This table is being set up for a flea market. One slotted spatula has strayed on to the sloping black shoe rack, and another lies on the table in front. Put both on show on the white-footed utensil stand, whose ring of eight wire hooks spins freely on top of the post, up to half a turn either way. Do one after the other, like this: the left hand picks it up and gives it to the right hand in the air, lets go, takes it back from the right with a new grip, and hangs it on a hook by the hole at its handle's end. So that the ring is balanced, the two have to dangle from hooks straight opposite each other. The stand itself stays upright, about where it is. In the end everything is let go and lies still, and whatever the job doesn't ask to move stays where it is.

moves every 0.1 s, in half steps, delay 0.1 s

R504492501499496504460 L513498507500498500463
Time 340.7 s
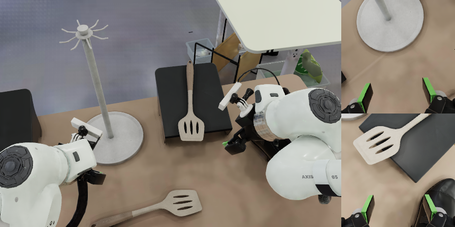C550 R545684384469584545559480578088e624576276 L444690359507587549594511467087e424577232

R508484502501494506460 L524494511498498500463
R516468501501488515460 L546490524498494502465
R522460501502486519468 L557486532498492502475
R520464500500486518479 L553488530498494502485
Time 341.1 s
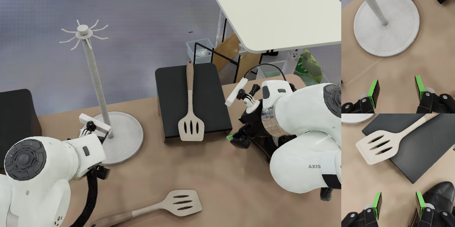C550 R547680385462581544556483581058e630577276 L450689362506587548595510469060e426577234

R518464500501486516489 L549490529496494499494
R518462500501484516500 L551486529498492502500
R524456501500482520500 L566484534498492502500
R515474499499488512500 L538492522498494502500
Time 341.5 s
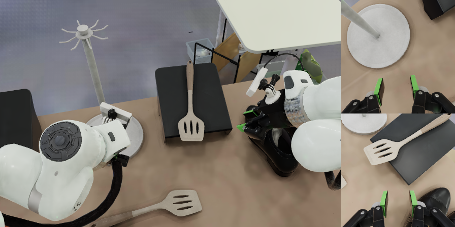C550 R552672386448575540549488587042e645579276 L462686368504588547596510474049e429577240

R512476501499490512500 L532492525498494500500
R514470503501488513500 L541490529498494500500
R523452505502482521500 L567482541496494501500
R516468499499488514500 L537492528496494501500
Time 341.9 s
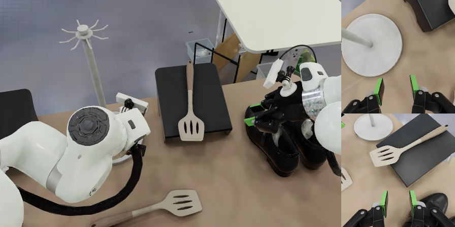C550 R555665386437570535542492590042e657584276 L472684373502589545597509477049e431578246

R512474501499490512500 L530492531498494502500
R512470502501486513500 L540490533498494500500
R522454505502482521500 L560482547496492499500
R518470502501488515500 L534490532496494499500
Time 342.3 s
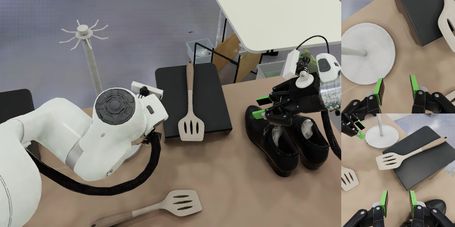C550 R559658387428563529534495594042e668590276 L481682380501590543598508481049e432580254

R512476501501490513500 L530492531496494501500
R512470502501488513500 L540488535496494499500
R523452505500482520500 L561482550496492501500
R518468502499488514500 L536492534
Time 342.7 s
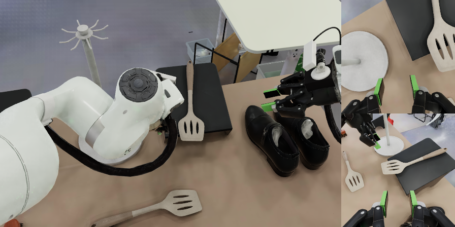C550 R562651387419554523526498597042e677596276 L489679387500591541599507485049e433583262

R512474502501490513500 L531492529498496502500
R512470502503488513500 L540486535496494499500
R523454505502482521500 L557482549494492499500
R520470502499488514500 L536492534496494499500
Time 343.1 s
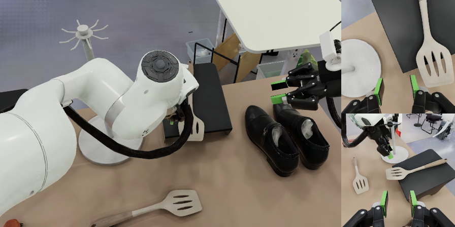C550 R566645387412545516518499598042e683603277 L497677394498592538599506489049e435587271

R512476502500490510500 L530492533498494500500
R508474502502490511500 L537486536498494500500
R520460504501486516500 L558482547496494501500
R516476503499490512500 L536492532496494501500
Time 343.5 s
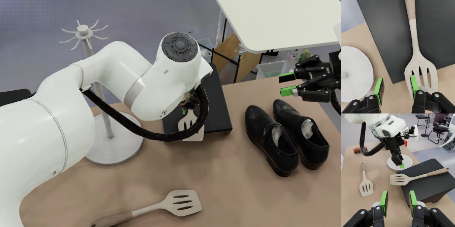C550 R569638388408537509510500600042e688608279 L506675401498593536600505493049e439593279

R506488501501494506500 L523492527
R500494500 L523488525498496500500
R504490501502498502500 L531490527498494502500
R506490499499496504500 L526494524
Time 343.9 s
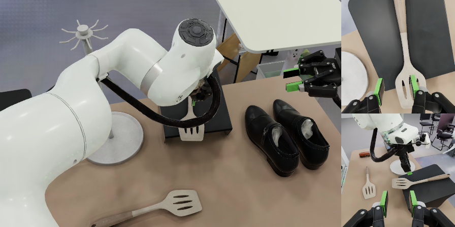C550 R570636388406533506506500600042e690611281 L512673406497594534600505496049e444600286

R504492501 L517494518500498500500
R504494503 L511492515498498500500
L512496513
L514496511
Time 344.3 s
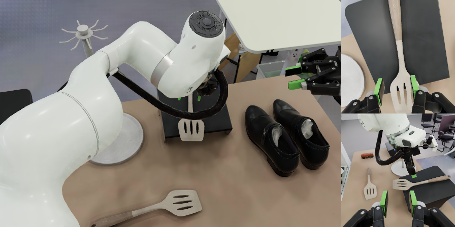C550 R571634388405532504504500600042e691612281 L515672410496594533600505498049e448605290

L512496509500498500500
L510496510
L511496508
L505498505
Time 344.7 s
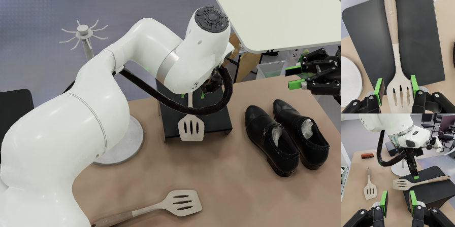C550 R571634388405532504504500600042e691612281 L518672411496595532600505499049e450608292

hold
hold
hold
hold
L499512506498498500488
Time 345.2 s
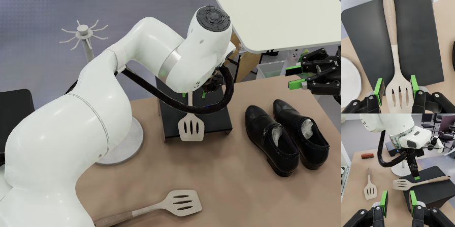C550 R571634388405531504504500600042e691612281 L518672412496595532600505499049e451609293

L498526512498498500488
L500548520498500500491
L501552523
L500542520
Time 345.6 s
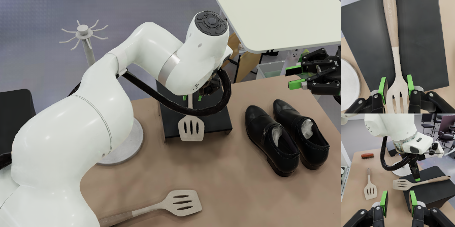C550 R571634388405531504504500600042e691612281 L517678414495595531600505500038e451612295

L501530516
L501524513
L502524511
L500520508
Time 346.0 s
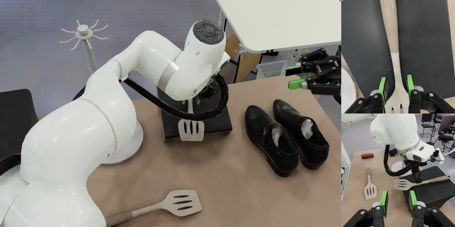C550 R571634388405531504504500600042e691612281 L517685417495595531600505499038e452616297

L500514508
L501512506
L502514509
L503512507
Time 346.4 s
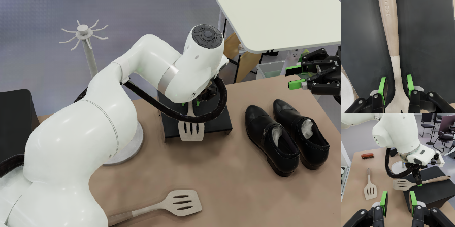C550 R571634388405531504504500600042e691612281 L517688418495595531600505499038e452618298

L501510506
L501512504
L501508504
L502504502
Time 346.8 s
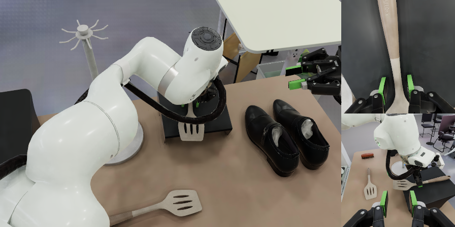C550 R571634388405531504504500600042e691612281 L517690419495595531600505499038e453619299

L502500502500500500462
L502500502500500500462
L502500502500500500465
L500502500500500500475
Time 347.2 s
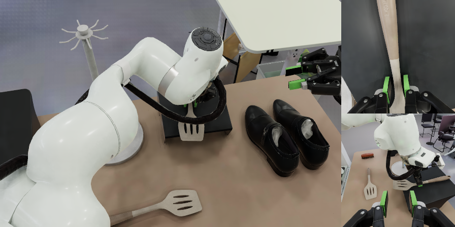C550 R571634388405531504504500600042e691612281 L517690419495595531600505499020e453619299

L500502500500500500484
L500502500500500500486
L500502500500500500486
L500502500500500500486
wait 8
L500494498
L501486496
L499462487502506500490
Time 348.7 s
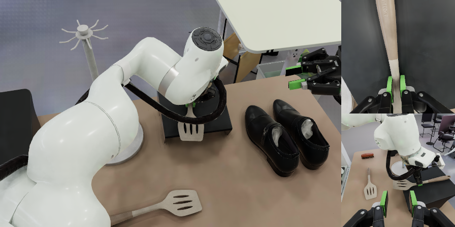C550 R571634388405531504504500600042e691612281 L517690419495595531600505499014e452618298

L498442479502512498490
L495430466505520497490
L491436463505528497490
L494460472505520497490
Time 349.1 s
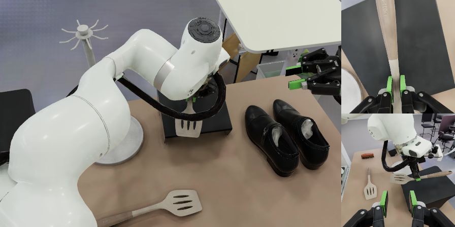C550 R571634388405531504504500600042e691612281 L517679415499594534599505488014e449610294

L494458470505522497490
L497450467505530497490
L492450468503524495490
L487448467505522497490
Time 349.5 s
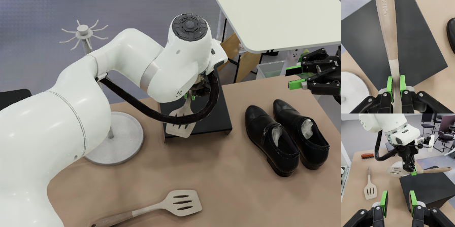C550 R571634388405531504504500600042e691612281 L515669409507593537596504471014e442600287

L497452467507530497490
L496456469505524497490
L489450465505524495490
L494450462508530491490
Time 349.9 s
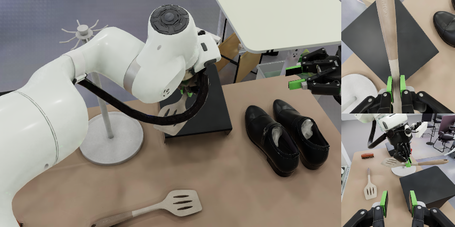C550 R571634388405531504504500600042e691612281 L513660403515591538589505455014e437592278

L495462466508522493490
L487464463508522491490
L498462459511530486490
R489494494502498502505 L488454450514534481490
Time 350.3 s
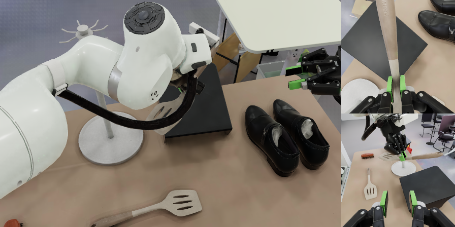C550 R571634388405531504504500600042e691612281 L512652397527588540579503439014e433586269

R480488488501496504505 L481452443516532483490
R460474477500494508500 L497458446514530482490
R448466475500494510500 L491462455513528484490
R455472478498496508500 L494472468508520489490
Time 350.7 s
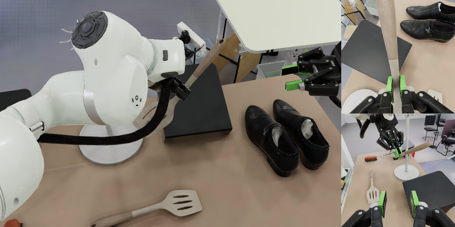C550 R566631385404528500500500600047e692613283 L509643387546579540564502423014e433580253

R457474479498496508500 L495474466506518489490
R452468474500494510500 L495474464509520488490
R445464472499494512500 L494474462510520484490
R444466474500496510500 L495478458510516482490
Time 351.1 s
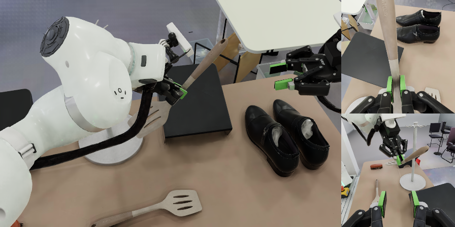C550 R557625379402522496496501600047e692615287 L508637381558572538553502415014e434578244

R447464472500494510500 L495484458510514480490
R451466471500494510500 L491486457510512480490
R448468473498494512500 L491486453511510478490
R447464472499494512500 L493486454509510475490
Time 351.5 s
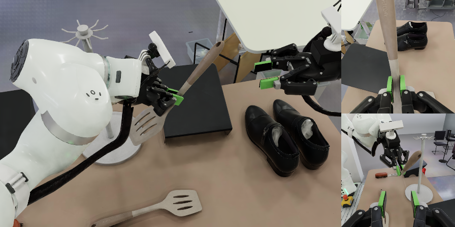C550 R546618373402515491491501600047e692616294 L506634373571561536545501411014e434577235

R447466472500494510500 L493490456509510475490
R446466474500494510500 L493488456509510477490
R447464472500494510500 L493486456511510476490
R450464473498494510500 L491488455511508478490
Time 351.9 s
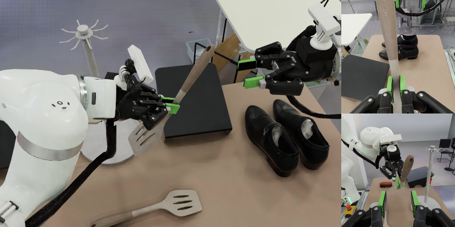C550 R536611367401508486486501599047e690618303 L504632365582545535539499408014e433577228

R455472478498496508500 L492490461508508479490
R466476485500496508500 L496490469505506485490
R472480486501498506500 L497492477505506487490
R478484489499498504500 L498494479506504489490
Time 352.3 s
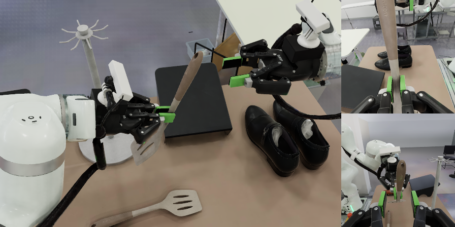C550 R527606363402502482482500598047e688619310 L502630358589533533535499406014e432578222

R481488492499498504500 L500494482504504491490
R485490493 L501494486503502495490
R487492495 L501492488503502495490
R487492495500500502500 L501496488503502495490
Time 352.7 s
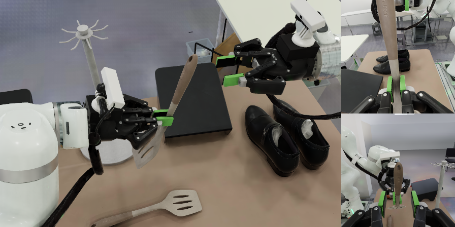C550 R524604361402500480480500598047e686620314 L501629355591527532533500406014e431578221

R487490495499498504500 L499498485503504495490
R487490495 L501494488501504494490
R490494498 L502494490
R494498499 L501498494
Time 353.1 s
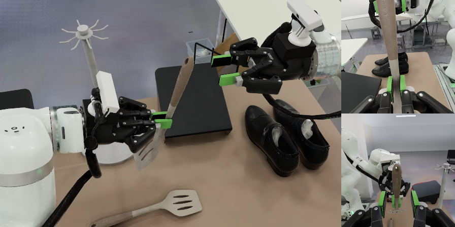C550 R522602360402499479479500598047e685620316 L501629353592523530531500405014e431578220

L503498496
L503496496
L503496496
L503496496
hold
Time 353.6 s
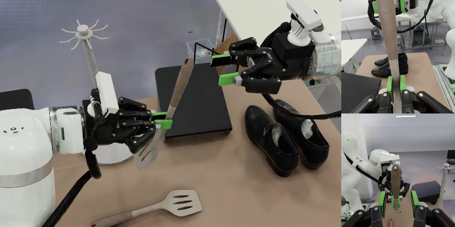C550 R522602360402498479479500598047e685620316 L501629353593523530531500405014e431578220

hold
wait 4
R487500495500496500500
R471500490500494500500
R454500486500490502500
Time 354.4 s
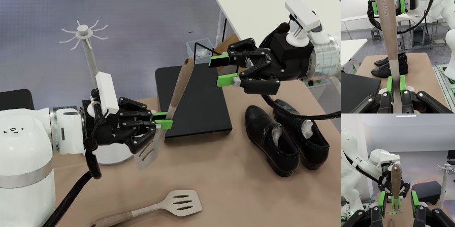C550 R520602359402499478478500598047e684620318 L501629353593523530531500405014e431578219

R453502488500490502500
R461502490500490502500
R473500494500494500500
R479500494
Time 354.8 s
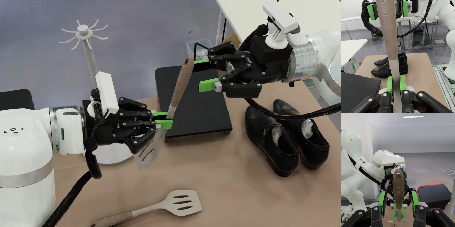C550 R512602356404497472472500596047e678619325 L501629353593523530531500405014e431578219

R482502496
R484502497500498500500
R486500499
R486500499
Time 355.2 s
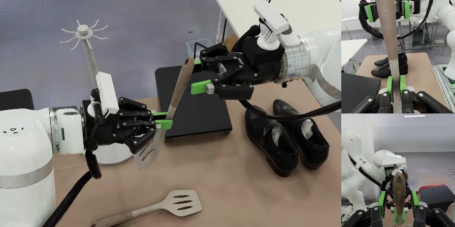C550 R508602354404498471471500596047e675618327 L501629353593523530531500405014e431578219

R486500497
R484500497
R490500500
R496500501
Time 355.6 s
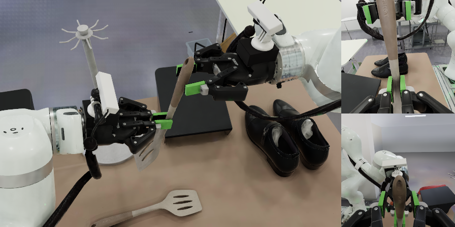C550 R505602353405498470470500595047e673618329 L501629353593523530531500405014e431578219

R502502502500498500460
R502502502500498500460
R502502502500500500460
R502500502500500500467
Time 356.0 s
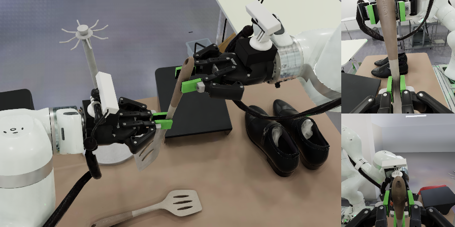C550 R505602354405498470470500595029e673618329 L501629353593523530531500405014e431578219

R500500500500500500476
R500500500500500500476
R500500500500500500476
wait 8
L500500500502500500528
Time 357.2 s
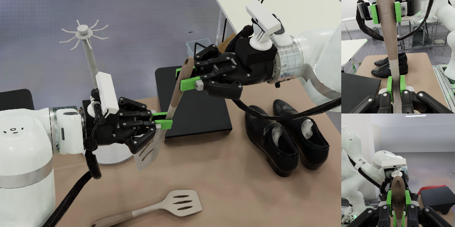C550 R505602354405498470470500595024e673618329 L501629353593523530531500405014e431578219

L500500500502500500528
L500500500500500500527
L500504500500500500518
L500504502500500500509
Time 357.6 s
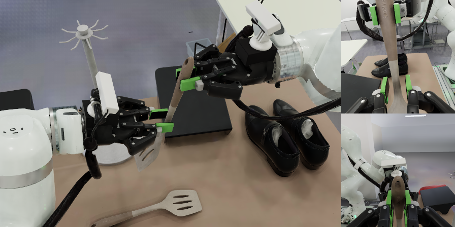C550 R505602354405498470470500595024e673618329 L501628353593523530531500405036e431578219

hold
hold
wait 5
L493496496
L483492494
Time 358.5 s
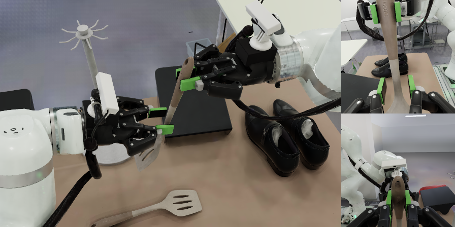C550 R505602354405498470470500595024e673618329 L501629353593522530531500405042e431578219

L478470489498500512500
L478452487494502521500
L489428494490500529500
L498428500487500532500
